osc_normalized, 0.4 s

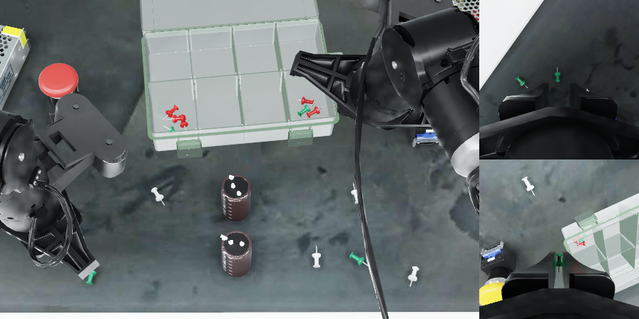R 488 -123 73, 36 13 -92, 26 94 24, 7. L 375 177 44, 16 -5 -99, 74 66 9, 26. Camera 0 1 853, 48 -1 -88, -1 -100 0

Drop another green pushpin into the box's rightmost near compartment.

[0.030, 0.030, -0.002, 0.000, -0.014, 0.026, 1.00, 0.004, -0.002, -0.053, 0.005, 0.034, -0.002, 0.40]
